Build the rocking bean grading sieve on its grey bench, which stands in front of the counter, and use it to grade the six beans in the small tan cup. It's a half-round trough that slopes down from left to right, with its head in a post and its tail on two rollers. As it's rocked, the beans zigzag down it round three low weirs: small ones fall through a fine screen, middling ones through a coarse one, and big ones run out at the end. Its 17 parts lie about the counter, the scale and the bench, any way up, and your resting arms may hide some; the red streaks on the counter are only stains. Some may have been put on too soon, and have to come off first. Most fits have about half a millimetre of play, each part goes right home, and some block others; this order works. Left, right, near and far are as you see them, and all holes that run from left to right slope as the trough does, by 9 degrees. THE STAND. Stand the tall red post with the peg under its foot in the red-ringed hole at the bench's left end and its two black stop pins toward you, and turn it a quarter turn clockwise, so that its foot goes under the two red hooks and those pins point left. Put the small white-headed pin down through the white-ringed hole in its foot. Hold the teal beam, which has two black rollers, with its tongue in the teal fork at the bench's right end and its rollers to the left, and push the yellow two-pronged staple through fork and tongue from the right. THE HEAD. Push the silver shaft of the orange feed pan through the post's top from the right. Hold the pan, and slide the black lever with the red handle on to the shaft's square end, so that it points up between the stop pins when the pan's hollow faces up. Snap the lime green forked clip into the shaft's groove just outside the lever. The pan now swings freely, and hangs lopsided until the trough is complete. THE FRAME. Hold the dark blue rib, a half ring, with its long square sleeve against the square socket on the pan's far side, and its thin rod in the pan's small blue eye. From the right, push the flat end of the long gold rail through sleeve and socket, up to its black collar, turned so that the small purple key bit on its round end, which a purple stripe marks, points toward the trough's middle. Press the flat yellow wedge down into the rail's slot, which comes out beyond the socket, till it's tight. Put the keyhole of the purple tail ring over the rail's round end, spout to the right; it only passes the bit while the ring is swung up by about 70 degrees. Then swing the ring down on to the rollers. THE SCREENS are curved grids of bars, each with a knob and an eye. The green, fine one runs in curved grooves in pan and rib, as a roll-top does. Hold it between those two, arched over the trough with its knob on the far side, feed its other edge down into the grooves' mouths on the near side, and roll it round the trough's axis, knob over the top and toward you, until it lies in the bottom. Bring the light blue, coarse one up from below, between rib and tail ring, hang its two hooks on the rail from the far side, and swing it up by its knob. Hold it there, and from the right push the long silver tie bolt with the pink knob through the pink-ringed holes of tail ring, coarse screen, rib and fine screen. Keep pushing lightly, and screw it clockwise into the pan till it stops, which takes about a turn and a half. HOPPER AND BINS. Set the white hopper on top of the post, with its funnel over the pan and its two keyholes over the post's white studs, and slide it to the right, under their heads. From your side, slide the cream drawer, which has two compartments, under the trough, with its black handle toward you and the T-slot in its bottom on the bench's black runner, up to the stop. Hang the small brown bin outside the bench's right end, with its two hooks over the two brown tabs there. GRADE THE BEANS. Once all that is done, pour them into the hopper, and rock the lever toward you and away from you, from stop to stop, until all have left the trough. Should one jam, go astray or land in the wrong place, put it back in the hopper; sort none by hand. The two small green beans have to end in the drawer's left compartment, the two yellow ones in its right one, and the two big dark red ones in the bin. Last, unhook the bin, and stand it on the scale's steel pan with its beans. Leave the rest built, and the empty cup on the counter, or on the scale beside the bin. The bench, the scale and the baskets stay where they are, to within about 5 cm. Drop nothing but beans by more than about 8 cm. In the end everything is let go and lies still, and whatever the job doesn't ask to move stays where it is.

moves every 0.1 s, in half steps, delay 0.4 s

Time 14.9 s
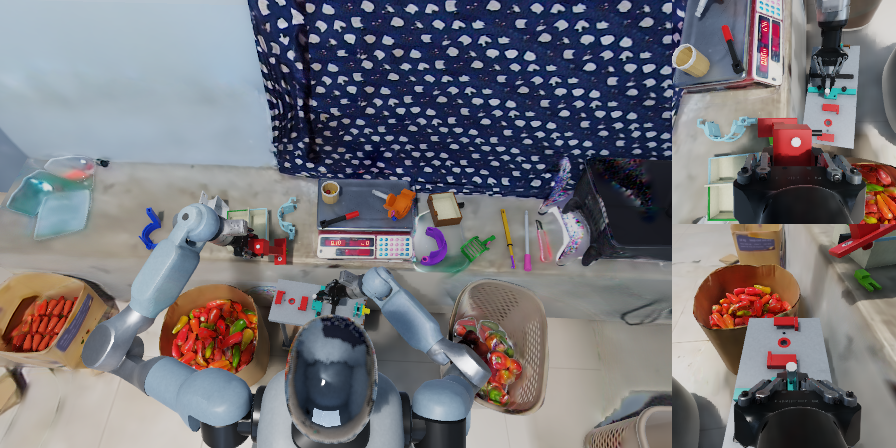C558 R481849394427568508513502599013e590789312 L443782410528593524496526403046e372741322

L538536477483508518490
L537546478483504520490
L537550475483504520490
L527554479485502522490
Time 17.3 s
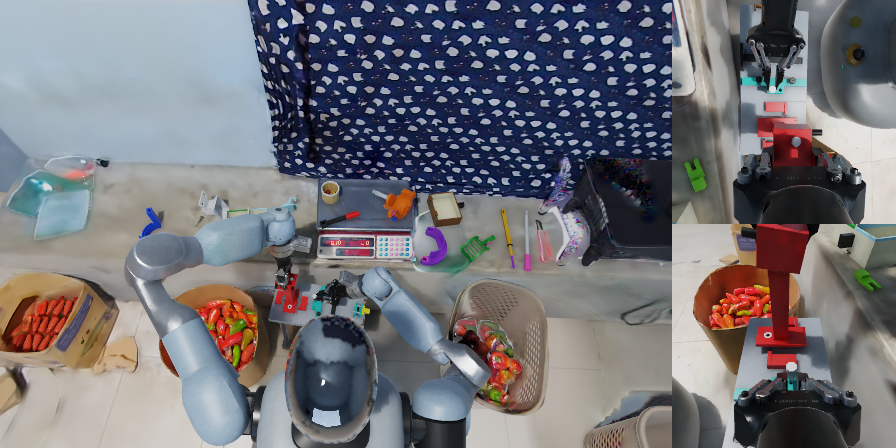C558 R481849394427568508513502599013e590789312 L460814394494599487483486402046e401697355

L501496507
Le511486503
Le510488502
L496500504
L496502501
hold
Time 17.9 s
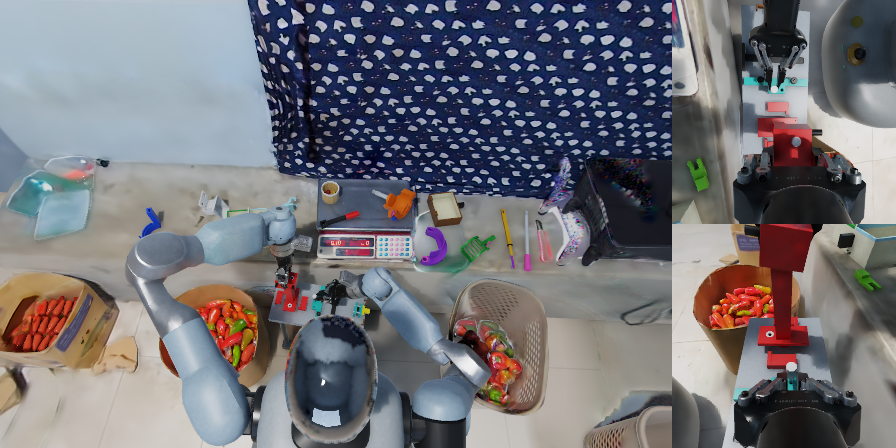C558 R481849394427568508513502599013e590789312 L460814395494599487483486402046e401696355

hold
hold
R500506500499498501490
R500512500
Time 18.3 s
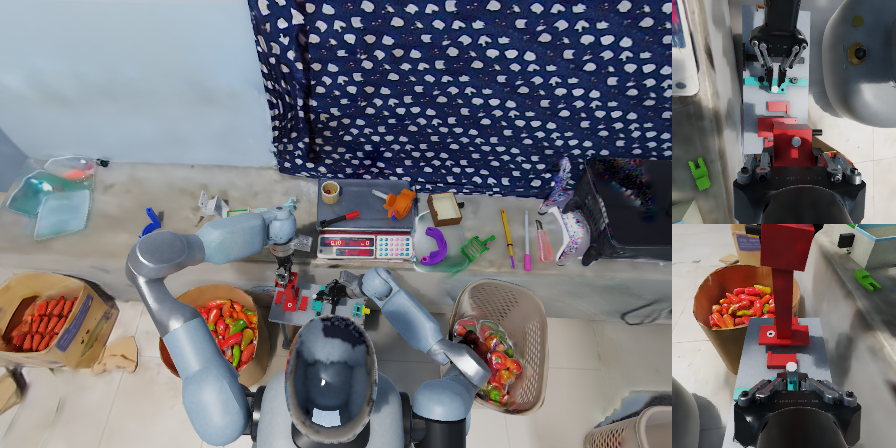C558 R481849394427568508513502599013e590789312 L460813395493599488483487402046e402695355

R499514501
R496512501
R497508500
R499510499
R497512500
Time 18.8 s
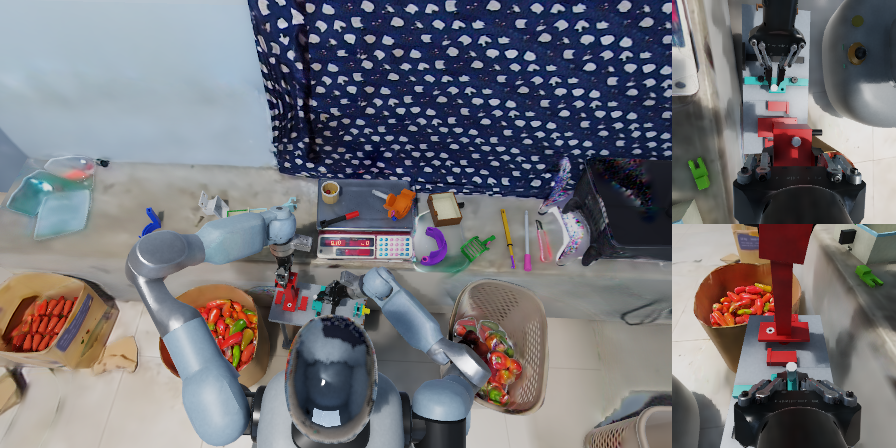C558 R481851394427568507512502599013e590789312 L460814395493599488483487402046e402695355

R499510499
hold
hold
hold
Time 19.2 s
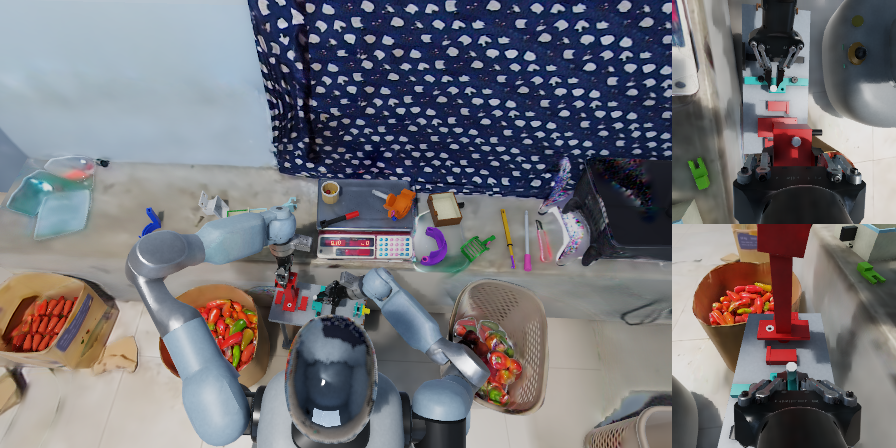C558 R481853394427568507512502599013e589789312 L460814395493599488483487402046e402695355

hold
R499502499501500501514
R499502499501500501513
R501502499500500500510
R500496503
R500496503
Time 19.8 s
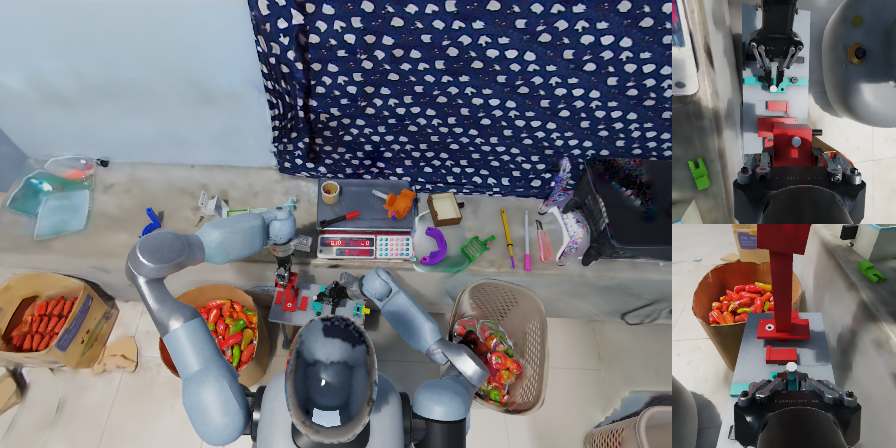C558 R481853394427567507512502599014e589789312 L460814395493599488483487402046e402695355

R500496503
R500496503
hold
hold
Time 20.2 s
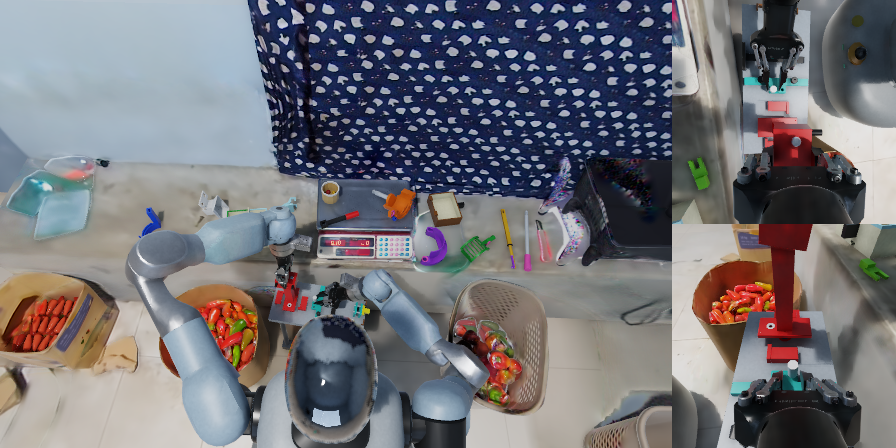C558 R481854394427567507512502599024e589789311 L460814395493599488483487402046e402695355

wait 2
L500506500
L499512499
L499510499
L500510500e518482505
L501512501e522478507
L496510501
L497510500
L499512501
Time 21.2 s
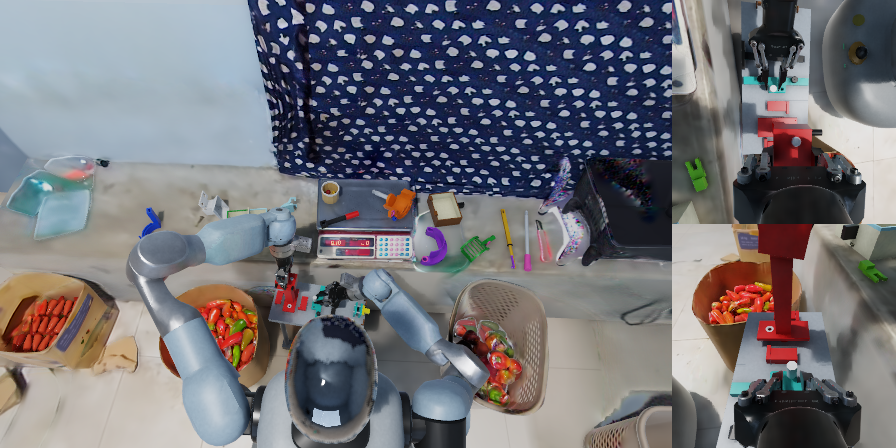C558 R481854394426567508512502599024e589789311 L460816395494599487484486402046e403695356

L499512501e522484507
L499506501e521480505
L500500500500500500490
hold
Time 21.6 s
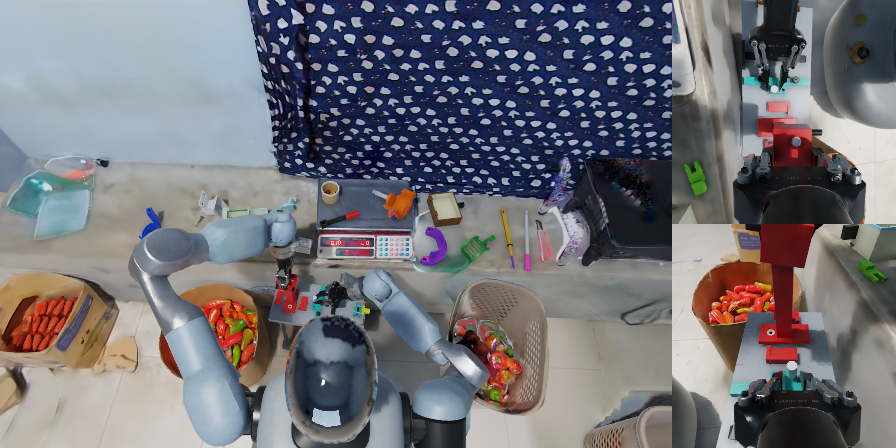C558 R481854394426567508512502599024e589789311 L460818395494599488484487402046e405693356

hold
hold
L500500500500516500490
L500500500500532500490
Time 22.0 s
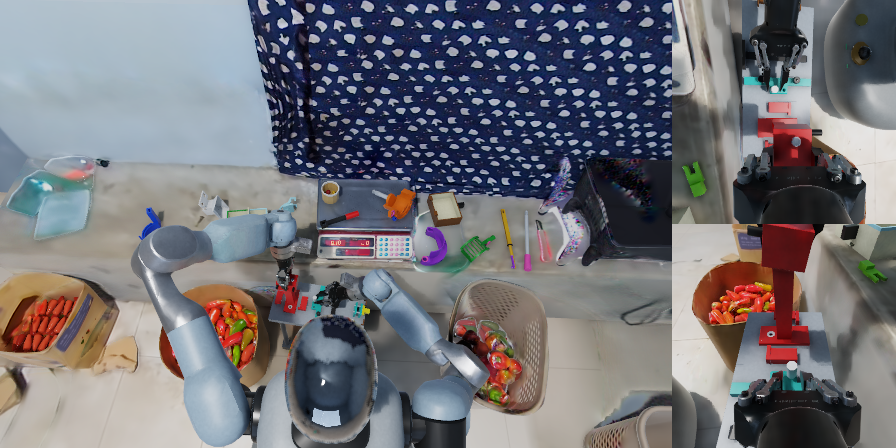C558 R481854394426567508512502599024e589789311 L460818395494599487484486402046e408691357

L500500500500536500490
L499500499500536500490
L500500500501536501490
L500500500501536501490
L499500499500536500490
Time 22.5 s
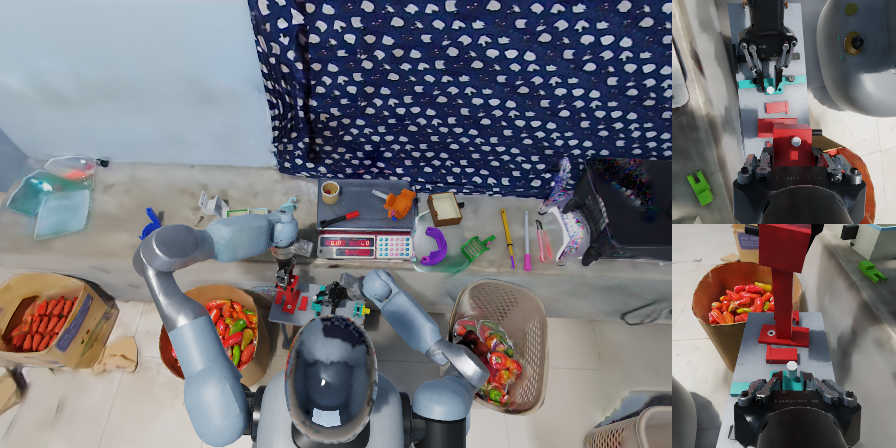C558 R481854394426567508512502599024e589789311 L460818395492599488470486406046e409690358

L497500500500536500490
L499500499501536501490
L500500500501536501490
L500500500500538503490
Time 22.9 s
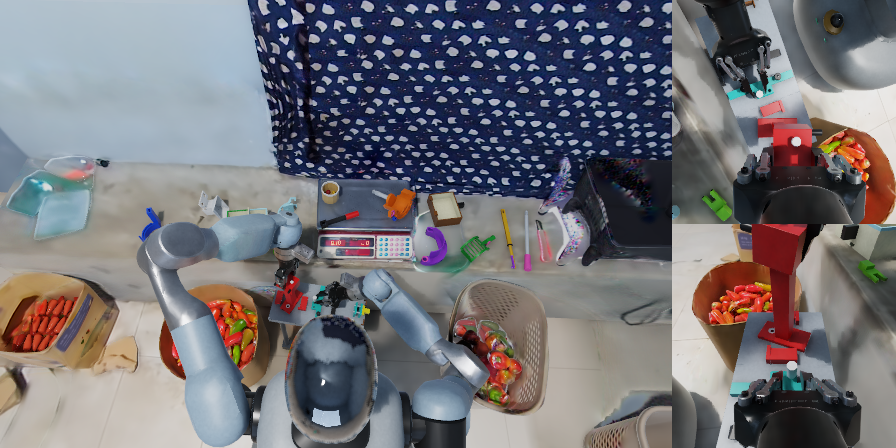C558 R481854394426567508512502599024e589789311 L461818396490599491444487418046e412688358

L499500499500536503490
L499500499500536500490e494504500
L497500500500536500490e490506498
L499500499500534500490
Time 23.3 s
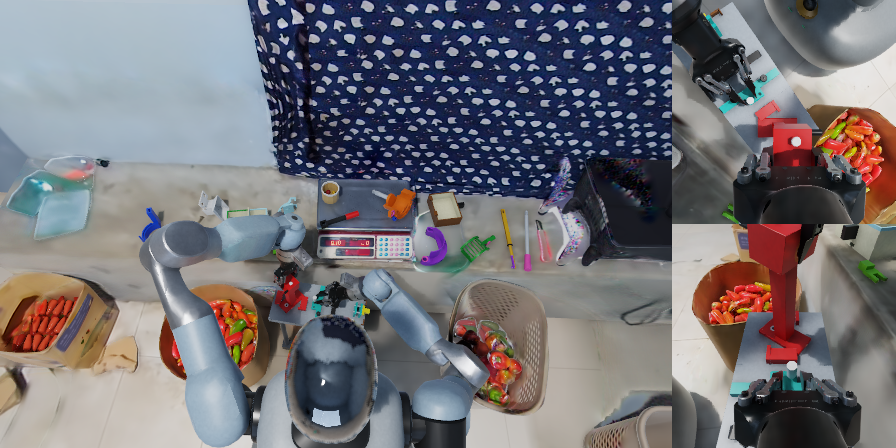C558 R481854394426567508512502599024e589789311 L462818396488599494426487434046e414687359

L499500499500536500490
L499500499500536500490
L499500499501536501490
L499500499501536501490
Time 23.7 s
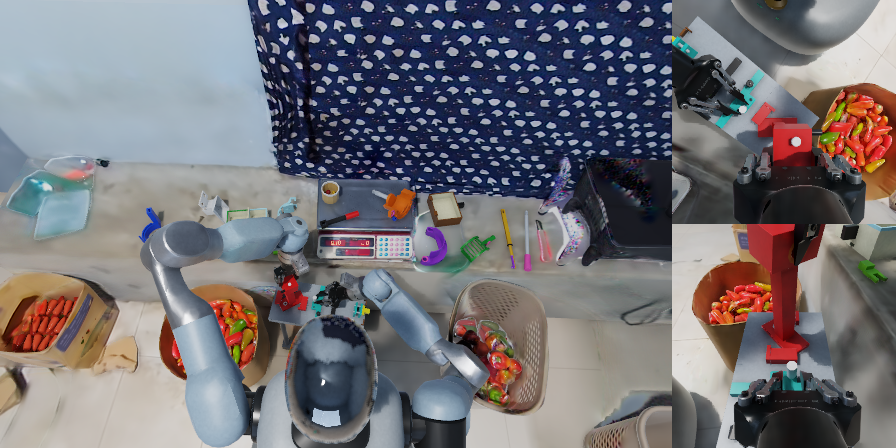C558 R481854394426567508512502599024e589789311 L462818396486599498412487455046e414687359

L499500499500536503490
L497500500499536501490e490506498
L497500500500538500490e483510496
L497500497500536500490
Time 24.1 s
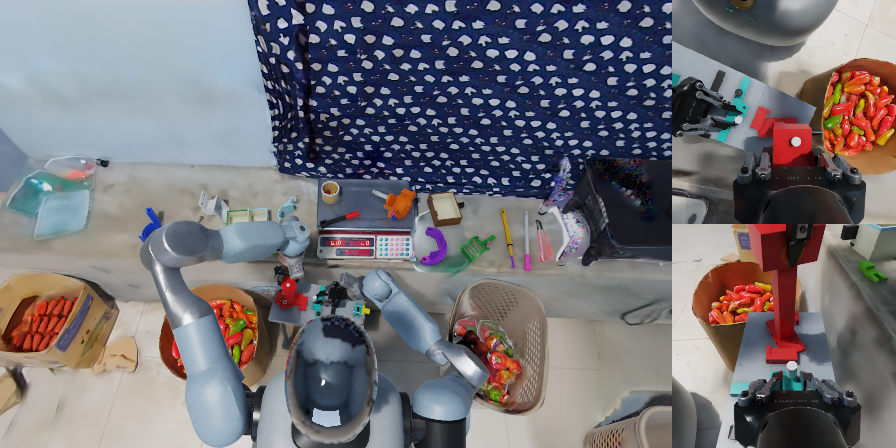C558 R481854394426567508512502599024e589789311 L463818396486599502402487483046e414686358

L497500497501536501490
L497500500501520501490
hold
hold
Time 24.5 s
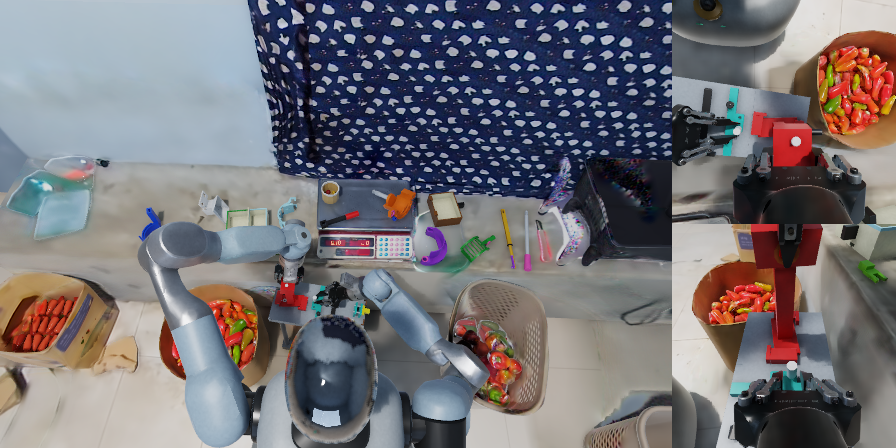C558 R481854394426567508512502599024e589789311 L464818396487599505401487507046e413686358

hold
hold
hold
hold
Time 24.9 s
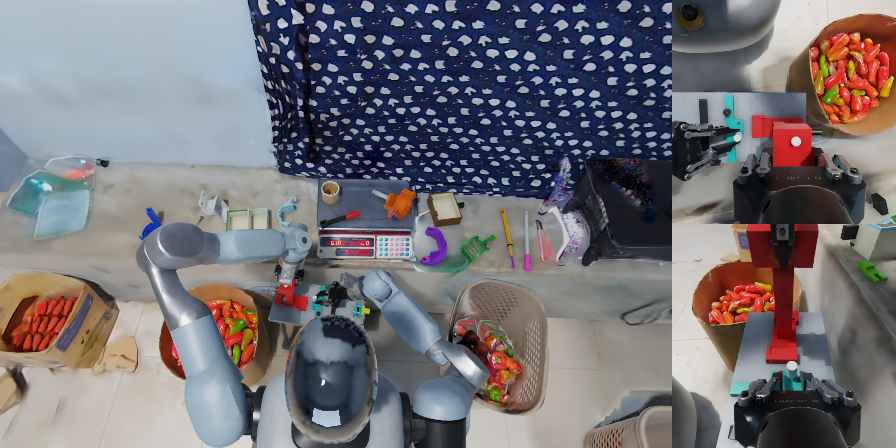C558 R481854394426567508512502599024e589789311 L464818395488599507403487518046e412686358

L497500500500500500514
L497500500500500500511
L499500499500500500510
hold
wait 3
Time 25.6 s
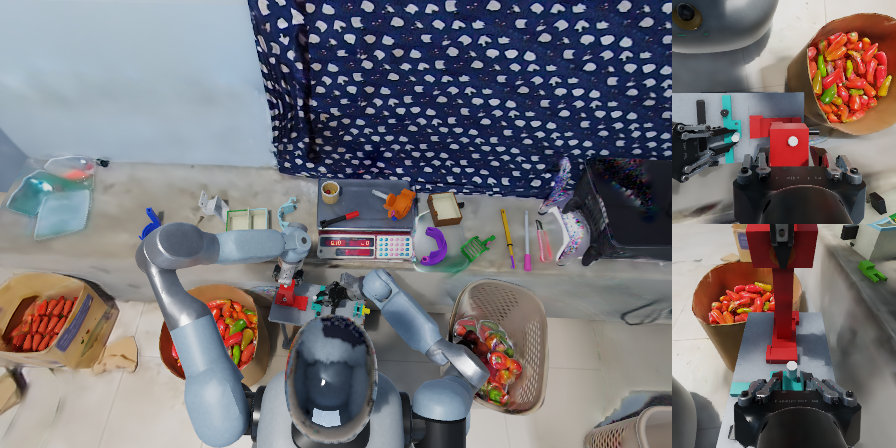C558 R481854394426567508512502599024e589789311 L463818395487599507403486519056e412686357

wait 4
R521480497 L507468499
R544460493 L514436498499498499500
R561464491500502497500 L521434500496490493477
R563476484 L523452496492482488477
R549486483 L516470497492484488484
R553494485500500497500 L517478501495484488495e476506492
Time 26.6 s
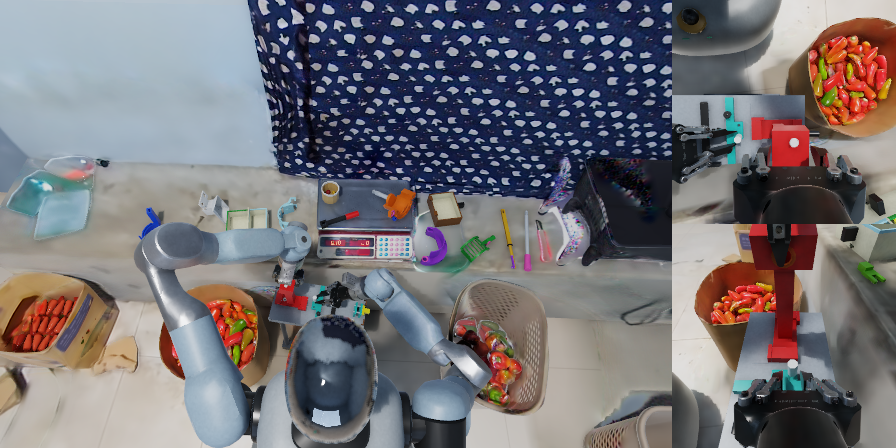C558 R484851393427567507512502599024e591788311 L464815394488599506403487518057e412684356

R561498481 L513486496492480488500e472514493
R565500482 L516492494491480487500
R565500482500500497500 L513494496492480488500
R566500481499500496500 L513494496494480487500
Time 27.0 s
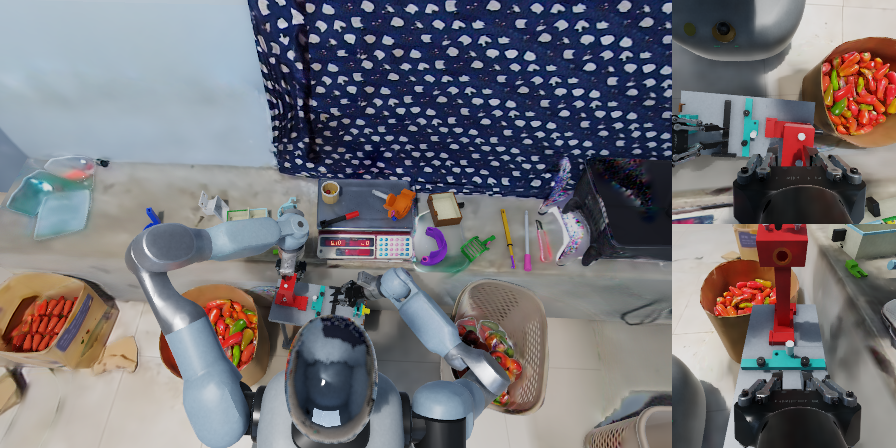C558 R496847391428569508512502599024e601784306 L469805393495600500400495508035e410680353

R565500482 L513494496494480487500
R562500482500502497500 L513496496492480488500
R566500481 L513498496492478488500
R563500481499500496500 L511498498493478490500e472526493
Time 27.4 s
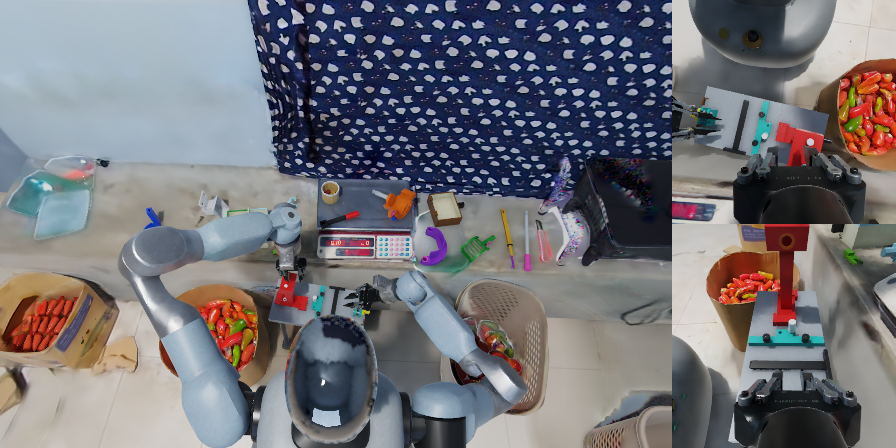C558 R510846388429570508512501599024e609780300 L472803392505600494400505493035e405682352

R566502481 L510498496492480488500e469528493
R565498482e523480469 L514498495491480487500
R563502484499502496500e520482469 L511498498493480490500
R537504491 L507498499497488494500
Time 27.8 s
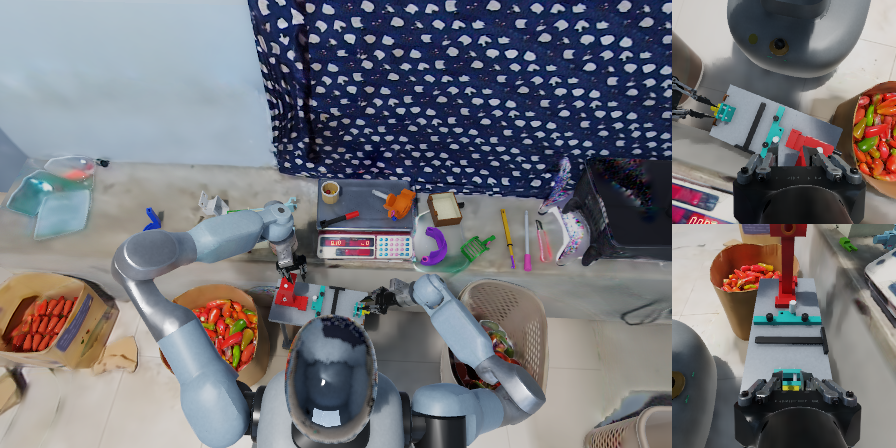C558 R526846384431572508513501599024e616774294 L474802391516598490404513475035e400685350

R512502495 L510498496495482491500
R499502496 L517498492489472485500
L515500492488468484500
L515502489489468485500e463532480
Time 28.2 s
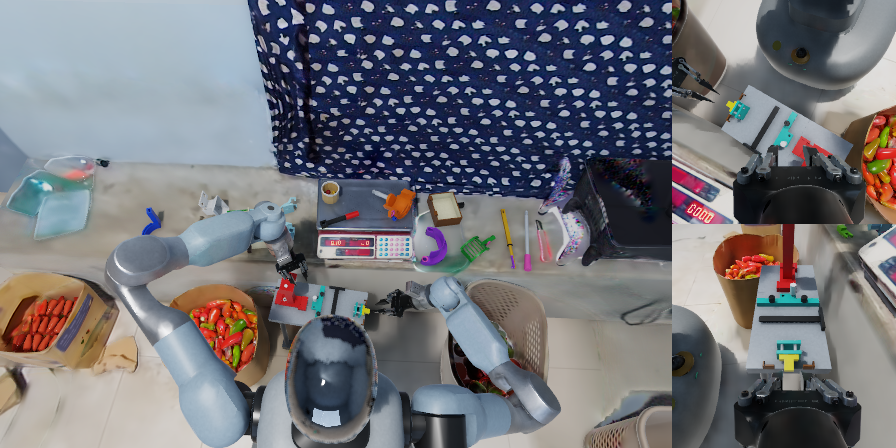C558 R536845382433573508513501599024e620770289 L477801390524596488409519464035e396688348

L515504489489468485500e462534478
L518502490489468485500
L513504491491468487500
L515504489491468487500
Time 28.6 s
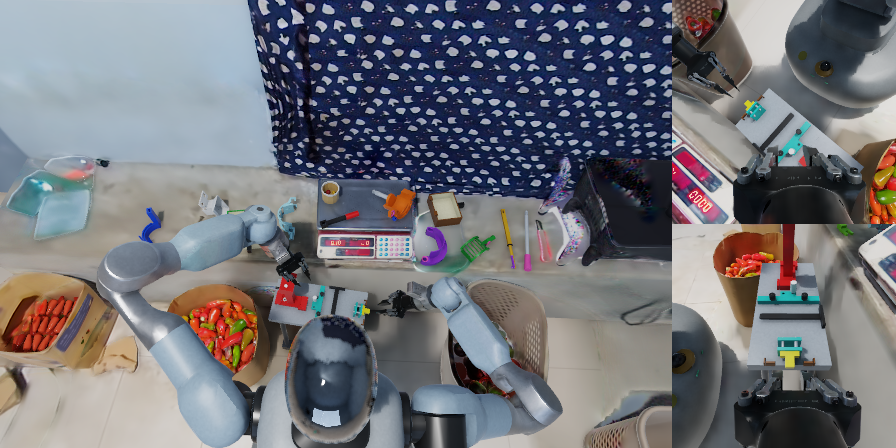C558 R537846381433574508513501599024e621770289 L479800390536592489420525445035e391691345

L513506488489468485500
L512508489491468487500
L509510489489466488500
L512510486489466488500e469536469
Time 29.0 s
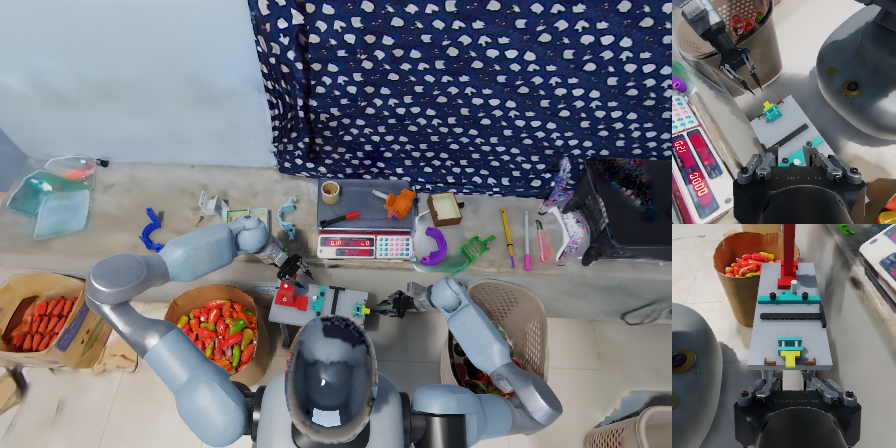C558 R537846381433574508513501599024e621770289 L482800389549587493440528425035e384696340

L511512488491466490500e469538469
L513508488489468488500
L509504489493482493500
L502504493
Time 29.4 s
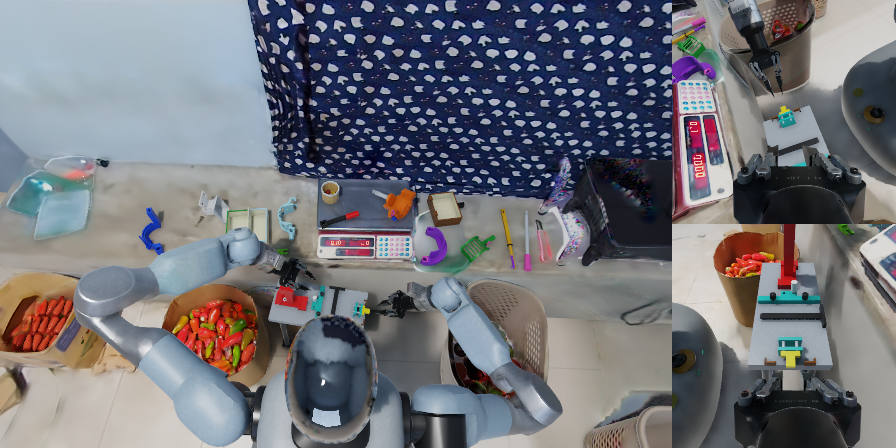C558 R537846381433574508513501599024e621770289 L484801388558582502464528411035e378700334

hold
hold
L506504497496486496500
L510508496492470491500
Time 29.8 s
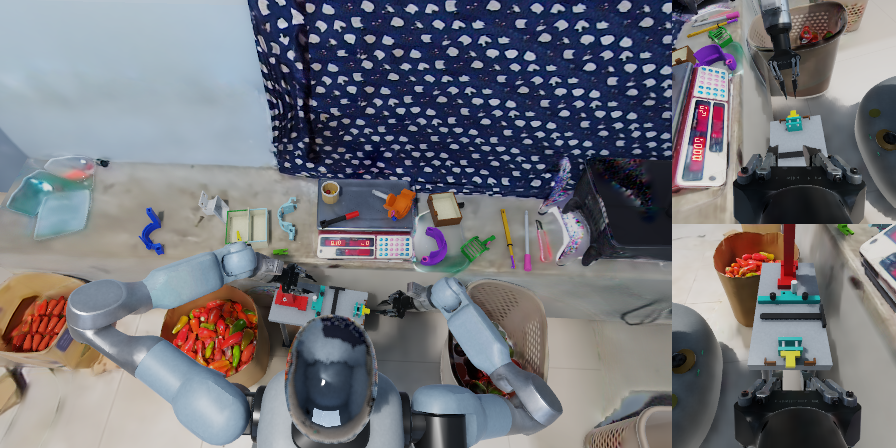C558 R537846381433574508513501599024e621770289 L486803386562578508482524405035e374705330

L509512489491466490500
L511510488491468490500
L511510488491468490500
L510512491492466491500
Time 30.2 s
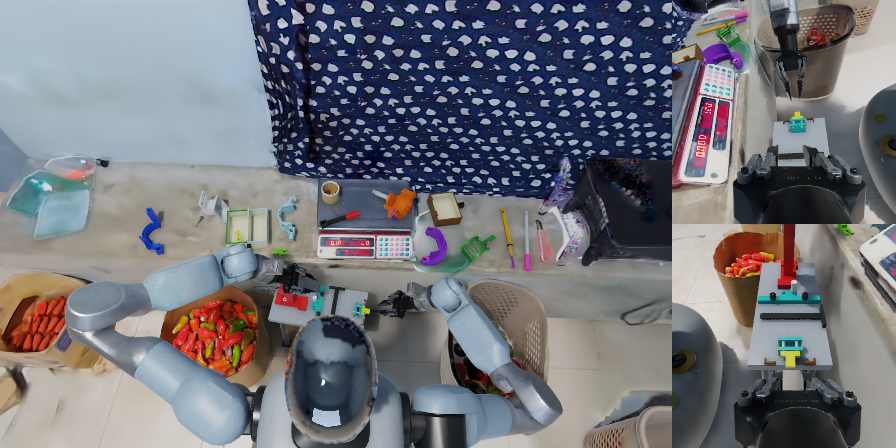C558 R537846381433574508513501599024e621770289 L486803387563577512490523403035e373706328

L509514489491466492500
L509512486489468491500e491532484
L508514488491466492500e492532488
L508516488491466492500
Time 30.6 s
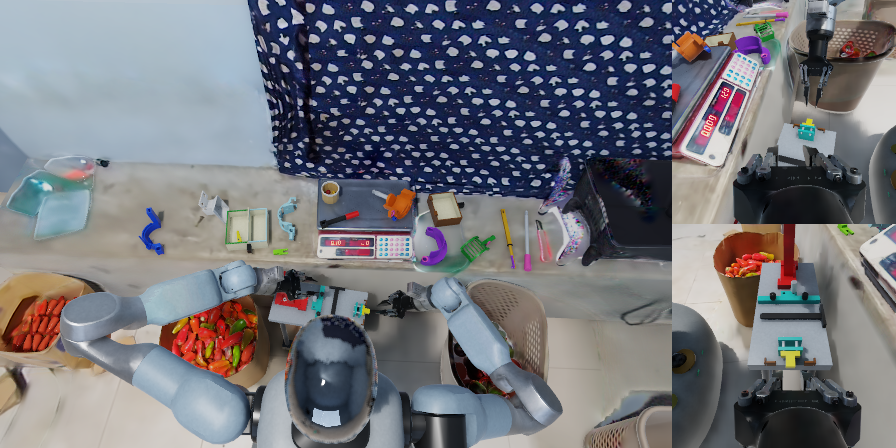C558 R537846381433574508513501599024e621770289 L487805387563573525518518403035e370711324

L509516486491468492500
L508516491490466495500
L506518489489466497500
L508518488490468495500
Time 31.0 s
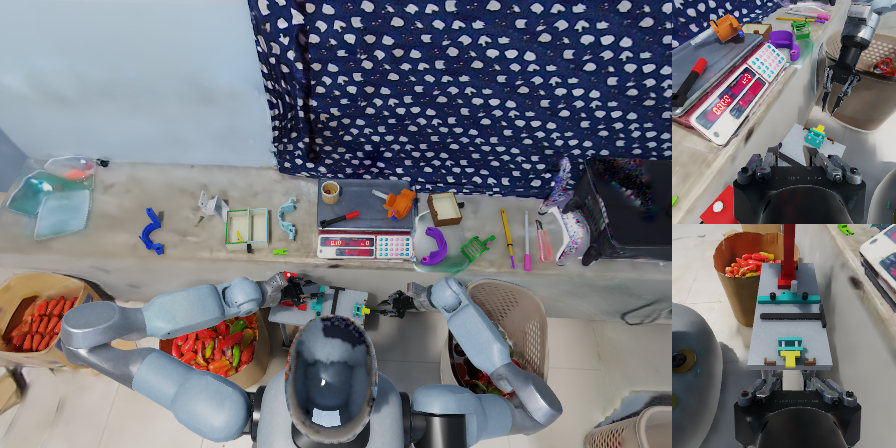C558 R537846381433574508513501599024e621770289 L488808386559572537544510411035e368716322

L503522489490468498500
L502526490489466499500
L500526492487466501500e525542534
L498530491487468504500e529546536
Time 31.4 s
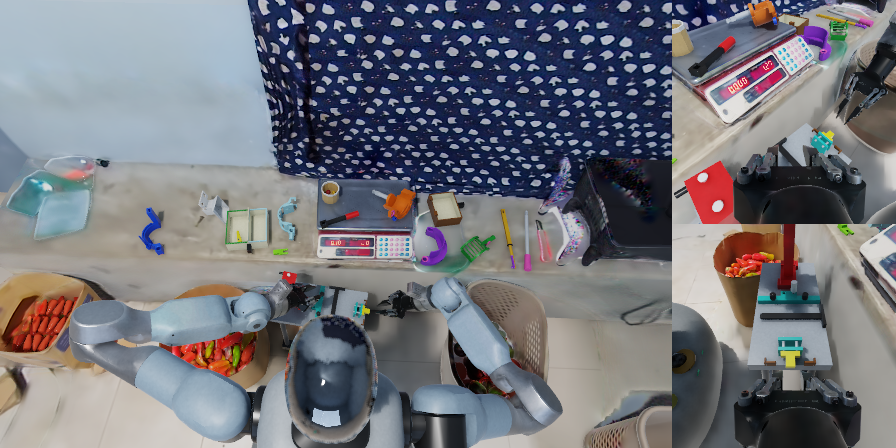C558 R537846381433574508513501599024e621770289 L488811385550573547566502425035e370720325

L497532497489468502500
L497536500487468504500
L491548505487466506500
L492550509488470508500
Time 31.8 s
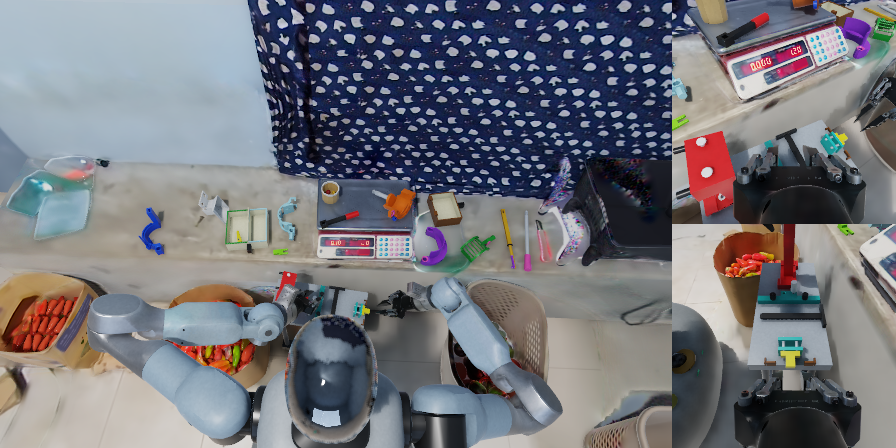C558 R537846381433574508513501599024e621770289 L486817383536577552584498446035e375726332

L497536505491482505500
L498528510496488504500
L492530509496490504500
L494530508494492505500e515522508
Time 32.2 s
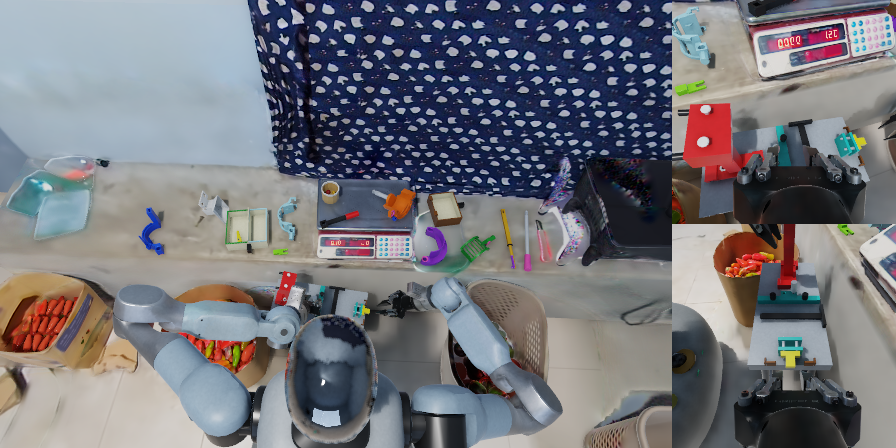C558 R537846381433574508513501599024e621770289 L484825383520583552595497468035e382734340

L494524508496492504500
L500520506497494503500
L498518504497494503500
L500516506497494503500
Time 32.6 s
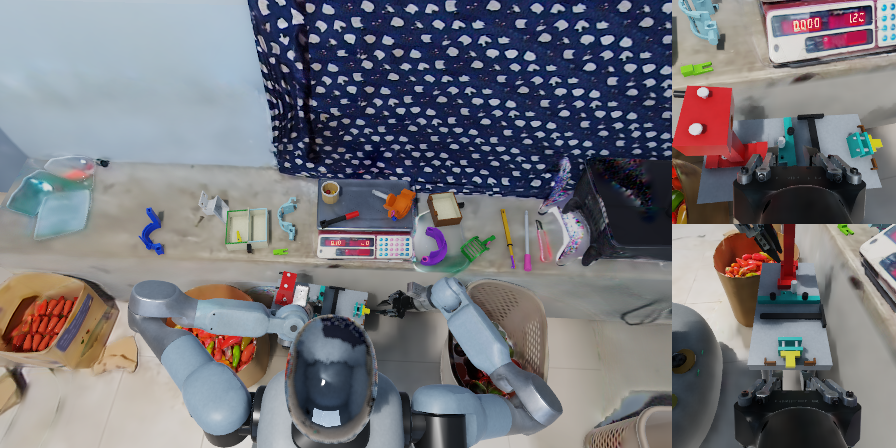C558 R537846381433574508513501599024e621770289 L483831384512586549597499477035e388738344

L497516505497494503500
L497516505
L498512504499498501500
L501506501
